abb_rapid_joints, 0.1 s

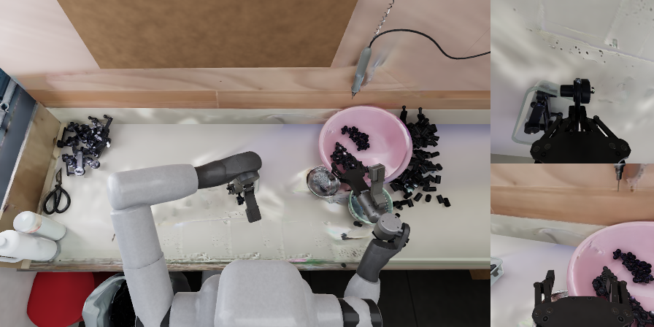R joints -6 18 29 -124 13 48 39, 468 -319 196, 92 29 -26, 29 -96 -2, 72. L joints -120 13 128 -95 -25 -3 -65, 387 50 99, 5 8 -100, -34 94 6, 6. Camera 64 41 1126, 39 -1 -92, 1 -100 2
T_ROB_R: MoveAbsJ [-5.8,18.0,28.8,-124.4,12.5,48.5,39.2], vmax, fine, tool0;
T_ROB_R: g_MoveTo 72.3;
T_ROB_L: MoveAbsJ [-120.4,12.5,127.6,-95.3,-25.3,-3.0,-65.0], vmax, fine, tool0;
T_ROB_L: g_MoveTo 6.4;

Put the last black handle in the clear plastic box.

T_ROB_R: g_MoveTo 72.4;
T_ROB_L: MoveAbsJ [-118.4,9.4,128.3,-87.7,-22.4,-9.9,-66.1], vmax, fine, tool0;
T_ROB_L: g_MoveTo 0.0;
